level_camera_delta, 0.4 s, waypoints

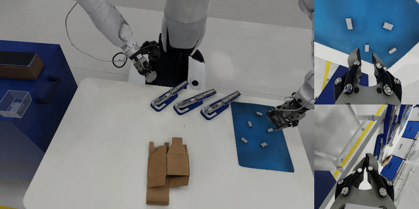R -7 699 654, 57 63 -52, 47 -78 -42, 0. L 492 679 402, -19 98 -7, -36 -1 93, 27. Camera 729, 2 81 59, 100 -3 0

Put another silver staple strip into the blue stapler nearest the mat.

R500500500 L502532499499501500501
